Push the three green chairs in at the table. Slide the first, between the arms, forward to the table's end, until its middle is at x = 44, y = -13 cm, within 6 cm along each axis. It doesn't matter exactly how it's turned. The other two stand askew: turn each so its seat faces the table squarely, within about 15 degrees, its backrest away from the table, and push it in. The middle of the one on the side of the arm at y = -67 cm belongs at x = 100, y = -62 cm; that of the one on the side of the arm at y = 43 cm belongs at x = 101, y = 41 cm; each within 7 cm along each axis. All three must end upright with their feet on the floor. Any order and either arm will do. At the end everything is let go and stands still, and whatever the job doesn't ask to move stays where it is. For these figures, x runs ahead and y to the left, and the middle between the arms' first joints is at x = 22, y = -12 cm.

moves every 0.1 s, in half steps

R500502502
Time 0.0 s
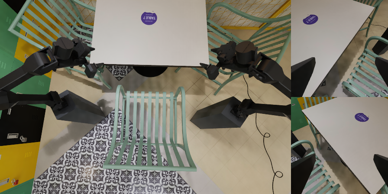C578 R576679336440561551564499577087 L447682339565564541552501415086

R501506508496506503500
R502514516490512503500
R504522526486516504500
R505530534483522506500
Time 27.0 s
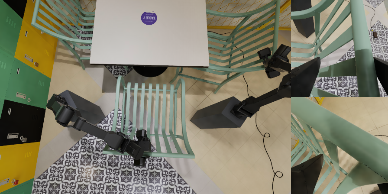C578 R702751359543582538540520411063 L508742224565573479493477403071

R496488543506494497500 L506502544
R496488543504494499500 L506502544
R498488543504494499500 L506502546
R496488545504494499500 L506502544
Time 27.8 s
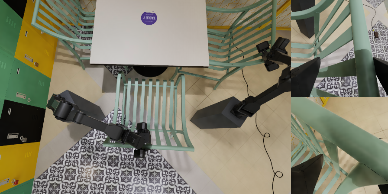C578 R702751371541582539543520412063 L509742234565573477492477403071

R496486543504494499500 L506502544
R496488543504494497500 L504502544
R496486545506494497500 L504502544
R496486543506494499500 L504502544
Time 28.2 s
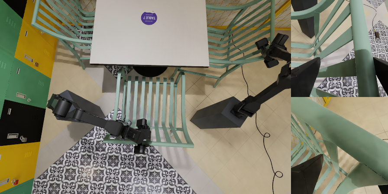C578 R702751377541582540545520413063 L509742239564573477492477403071

R496486543506494499500 L504502546
R496488543504494499500 L504500546
R496486543506494499500 L506502542
R494486543506494499500 L506502544
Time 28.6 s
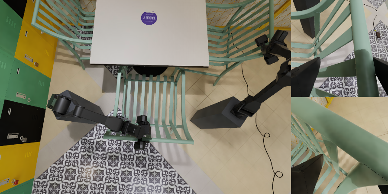C578 R702751383540582541546520414063 L509742244564573477492477403071

R496486543504494499500 L504502544
R496488543504494499500 L504502544
R494486543506494499500 L504502544
R494488543504494499500 L502502544
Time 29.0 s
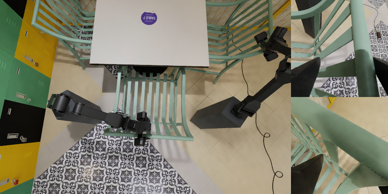C578 R703752388539582541548520414063 L509742249564573477492476403071

R494486543504492499500 L502502544
R494484543506492499500 L504502544
R494486543506494499500 L504502544
R494486543504494499500 L502502542
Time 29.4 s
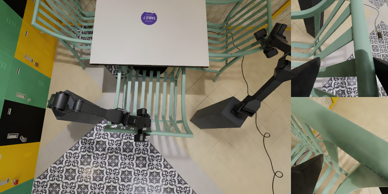C578 R703752394538582542550520416063 L509742253564573477492476403071

R492486544504492499500 L502502544502496500500
R494486543506492499500 L504502544
R494484545506492499500 L504502544
R494484545504494499500 L502502544
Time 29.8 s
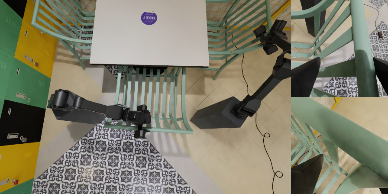C578 R703752400537583543552520417063 L509742258564573476492476403071

R492486542504494499500 L502502544
R492484544506492499500 L502502542
R494484543506492499500 L502502544
R494486543506492499500 L502502544502498500500
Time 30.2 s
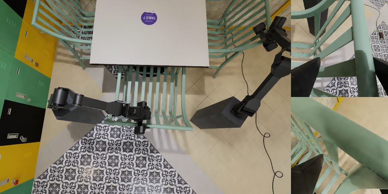C578 R704752406536583544554520418063 L509742263564573476491476403071

R492484544506492499500 L502502542
R494484543504492499500 L502500544
R494482543504492499500 L502500544504494499500
R492484544504492499500 L502500544504494499500
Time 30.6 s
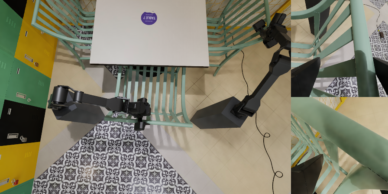C578 R704753412534583544556520420063 L509742268564573476491476403071

R492484542506494499500 L502502542
R495484519506496499500 L501502522502498500504
R497484496 L502500502
R498484486504498499509 L501502490502500502507
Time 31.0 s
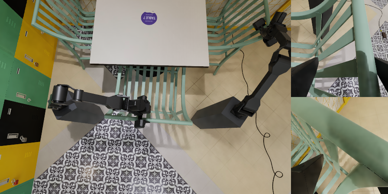C578 R704751414533582547558522421064 L509742271565573478492478403077

R501484482504500499509 L499498482
R501484480502502500511 L497496480500502500508
R503490475500502500505 L493490477500504500505
R497484478500500500510 L490480485
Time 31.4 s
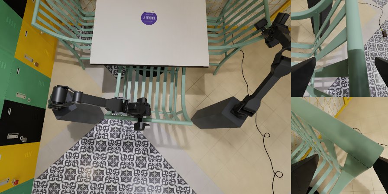C578 R704748410533581549558523422078 L508741268564573478491479403085

R496478482500500500506 L487478494
R494478483500500500507 L488476502
R492478485 L489478506500498500500
R490478485 L489478506
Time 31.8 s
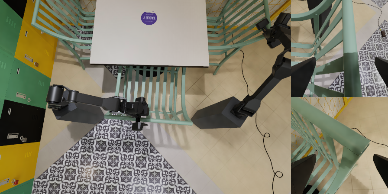C578 R702743407533581549558524422085 L506736268564573478491479403085

R490478485500498500500 L487474506500496500500
R490478483 L487474508
R492478485 L489478508
R492478485 L488478504500498500500
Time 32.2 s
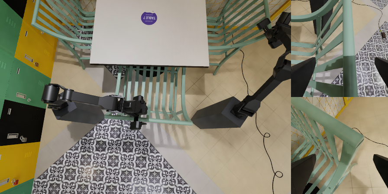C578 R701739404533581549558524422085 L504731270565573479493479403085

R490478485500498500500 L487478506
R490478485 L487476506500496500500
R490480487 L489478506
R495490493 L492488503
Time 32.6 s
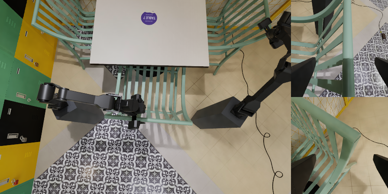C578 R699734401532581550559524423085 L502727271565573481494479402085

R499496496 L498494500
hold
hold
hold
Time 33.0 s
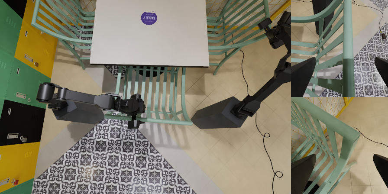C578 R699734401532581549559524423085 L502727271565573481495479402085

hold
hold
hold
hold
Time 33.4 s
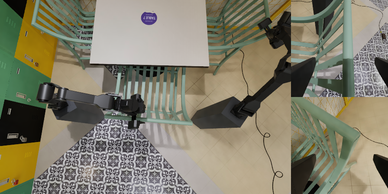C578 R699734401532581549559524423085 L502726271565573481494479402085

hold
hold
hold
hold
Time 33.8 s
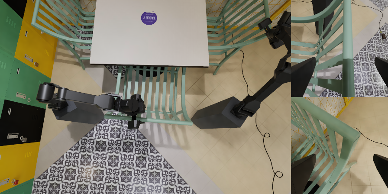C578 R699734401532581549559524423085 L502726271565573481494479402085

hold
hold
hold
hold
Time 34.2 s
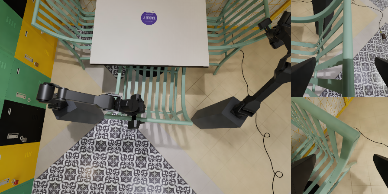C578 R699734401532581549559524423085 L502726271565573481494479402085

done
